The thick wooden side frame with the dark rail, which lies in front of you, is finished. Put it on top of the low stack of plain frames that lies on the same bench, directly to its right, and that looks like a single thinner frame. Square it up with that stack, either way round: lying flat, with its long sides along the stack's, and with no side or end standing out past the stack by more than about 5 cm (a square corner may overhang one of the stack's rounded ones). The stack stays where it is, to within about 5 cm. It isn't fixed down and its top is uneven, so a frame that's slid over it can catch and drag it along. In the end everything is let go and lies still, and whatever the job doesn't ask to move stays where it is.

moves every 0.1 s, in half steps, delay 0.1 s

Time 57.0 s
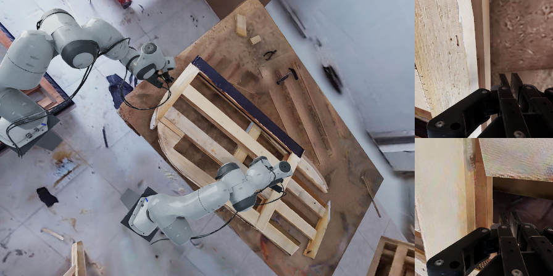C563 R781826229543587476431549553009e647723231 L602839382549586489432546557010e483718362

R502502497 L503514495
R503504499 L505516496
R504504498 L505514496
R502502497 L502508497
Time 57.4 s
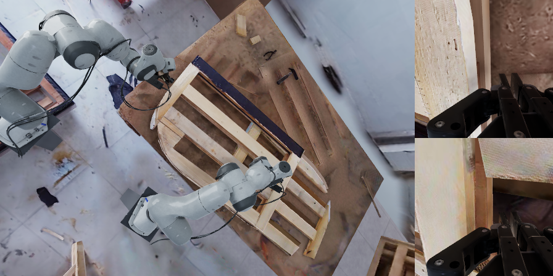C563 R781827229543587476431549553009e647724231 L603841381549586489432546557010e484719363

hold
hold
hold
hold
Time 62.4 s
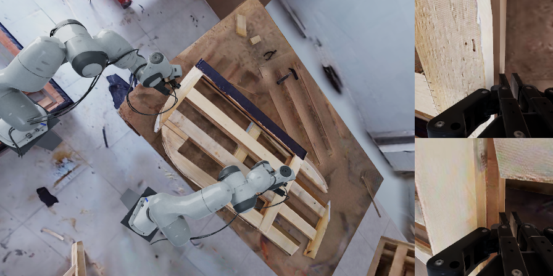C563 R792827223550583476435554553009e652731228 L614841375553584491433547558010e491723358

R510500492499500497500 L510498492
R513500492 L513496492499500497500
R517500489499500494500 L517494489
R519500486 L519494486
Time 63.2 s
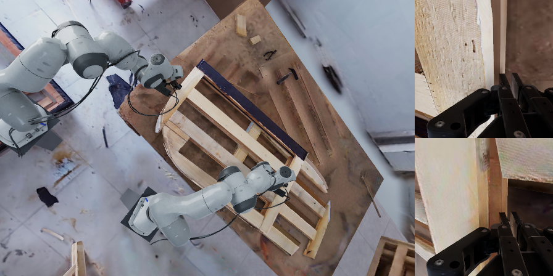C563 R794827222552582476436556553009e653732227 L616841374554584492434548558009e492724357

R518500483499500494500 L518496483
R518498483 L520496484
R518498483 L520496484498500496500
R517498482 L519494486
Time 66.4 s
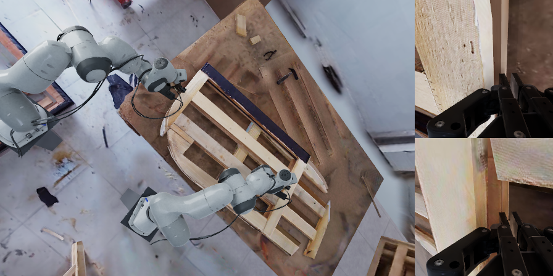C563 R801828217557578475439560552009e656738225 L623839370557582491436551557009e495727355

R517498489501498496500 L519496482499500497500
R516498491 L519498482
R500500500500500500500 L500500500500500500500
R500500500 L500500500
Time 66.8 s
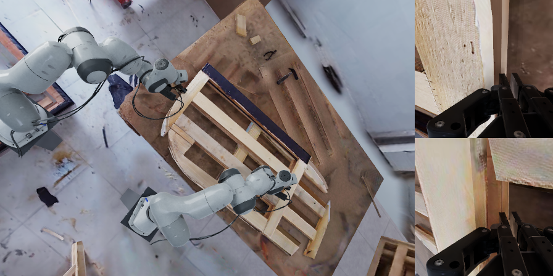C563 R802828216558578476440561552009e656738224 L625839369557582492436551557009e495727355

R488500507
R491498506
R493500503e497494505
hold
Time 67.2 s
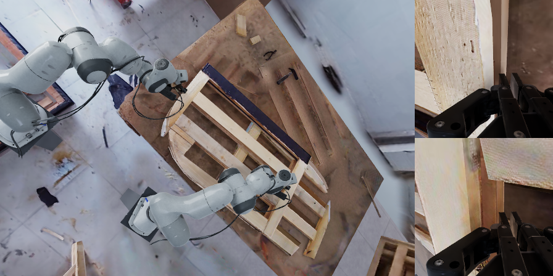C563 R801828217557578475440561552009e656737225 L625839369557582492436551557010e495727355

hold
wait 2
R506500499 L504500498
R508500496499500497500 L506500494
R511500495 L509498494
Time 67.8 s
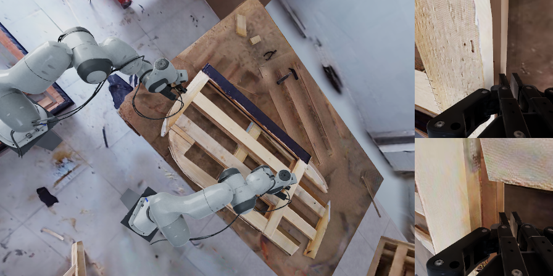C563 R801827217558578475440561552009e656737225 L624839369557582491436551557010e495727355

R509500494 L513498492499500497500
R511500495499500497500 L515498488
R512500493 L518498488
R513500492 L519496486
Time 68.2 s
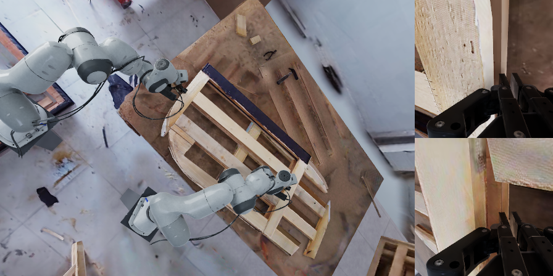C563 R802828216559577475441562552009e657739225 L625839369557582492436551557009e496728354

R515498488499500497500 L521496483
R500500500500500500500 L500500500
R500500500 L500500500500500500500
R490498508
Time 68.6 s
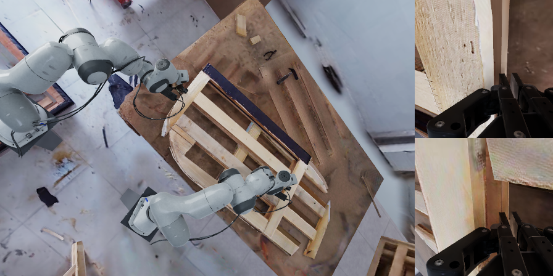C563 R803828216559577475441562552009e657739224 L626839369557581491436551557009e496728354

R489500505
R492500504e496494507
hold
hold
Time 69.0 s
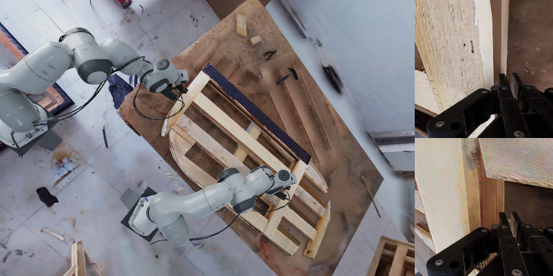C563 R802828217559577475441562551009e656738225 L626839369557582491436551557010e496728354

hold
hold
hold
R502500497 L504500498
R506500494499500497500 L508500496
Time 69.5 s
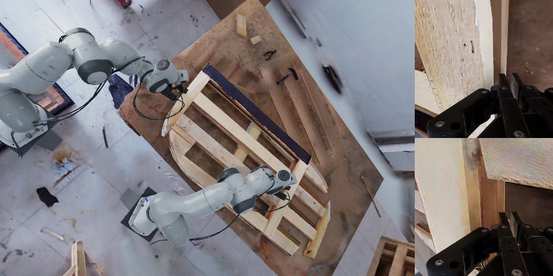C563 R802828217559577475441562552009e656738225 L626839369557582492436551557010e496728354

R509500494 L509498494
R511502495 L511498491
R511500495 L515498488499500497500
R512500493 L517498485
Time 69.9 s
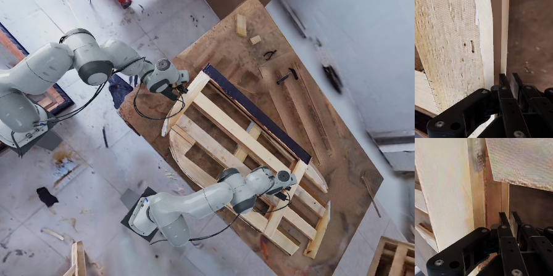C563 R803828216560576475442563551009e657740225 L626839369557582492435550557009e496728353

R513500492499498497500 L518498483
R516500491 L518498481498502496500
R514500490501500496500 L518498481
R500500500500500500500 L500500500500500500500
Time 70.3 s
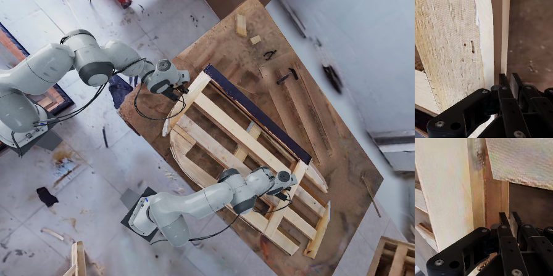C563 R804828215560576475442563551009e657740224 L627839369557582492436551557009e497728353

R500500500
R489498505
R491498506
R492498504e496492507
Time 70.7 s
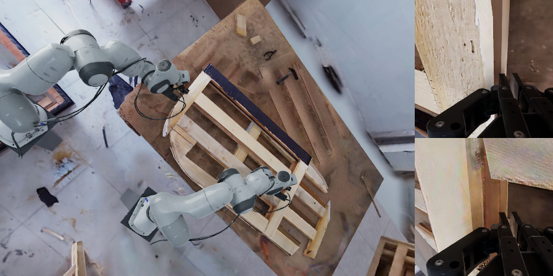C563 R803828216560576475441563551009e657740225 L627839368557582492436551557009e497728353

hold
hold
hold
hold
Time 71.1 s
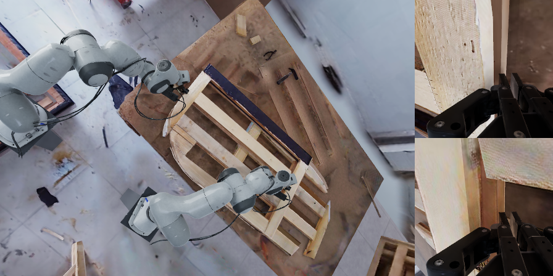C563 R803828216560576475441563551009e657740225 L627839368557582492435550557010e497728353

hold
R504500498 L504502498
R506500494501500498500 L506500494
R510500492 L510500492499500497500
R512500493 L511500491
R512500496499500497500 L515500488
R512500496 L516498487
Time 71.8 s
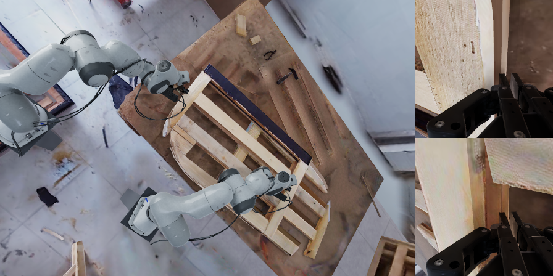C563 R804828215561575475442564551009e657740224 L627839368558581493435551557009e497729353

R516500494 L520498484
R500500500500500500500 L500500500500500500500
R500500500
R489500505
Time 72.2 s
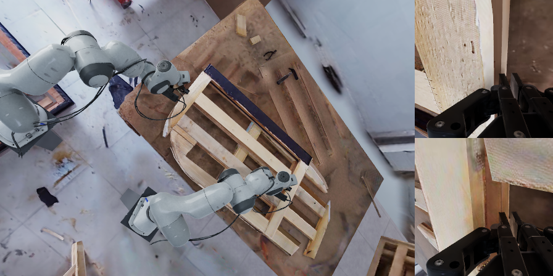C563 R805828215561575475442564551009e657741224 L628839368558581493435551557009e497729352

R489500505
R492500504
hold
hold
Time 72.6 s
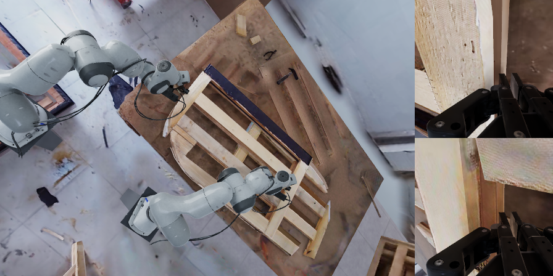C563 R803828215561575475442564551009e657740225 L628839368558581493435551557010e497728353

hold
R505500496 L504502498
R509502494 L508500496
R512502493499500497500 L510500492
R509502497 L513498492
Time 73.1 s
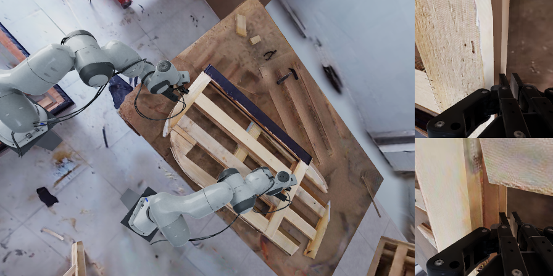C563 R804827215561575475443564551009e657740225 L628839368558581493435551557010e497729353

R509500497 L514498490499500497500
R511500495 L516498487
R514500493 L520498484
R518500491501498496500 L519498482
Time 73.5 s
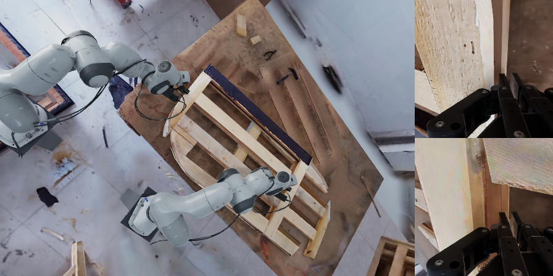C563 R805828214562575475443564551009e657741225 L628839368558581493436551557009e498729352

R500500500500500500500 L500500500
R500500500 L500500500
R489498505 L491502506
R489498505 L493504507
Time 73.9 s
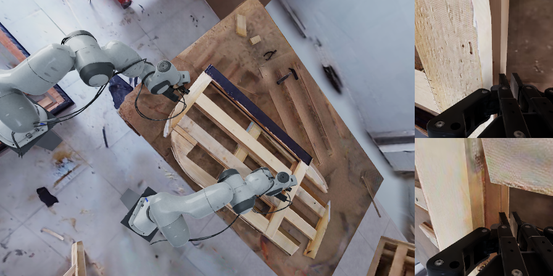C563 R805828214562574475443564551009e658741224 L628839368559581493436552557010e497729353

R492500504e496494507 L496502502
hold
hold
hold
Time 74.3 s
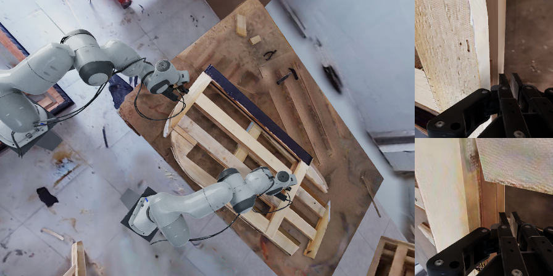C563 R804827215562575475443564551009e657740225 L628839368559581492436552557010e497729354

hold
R501502498 L502498501
R503500499 L504498498
R504500498 L508496496
R506500499 L508496496
R506500499 L508496496
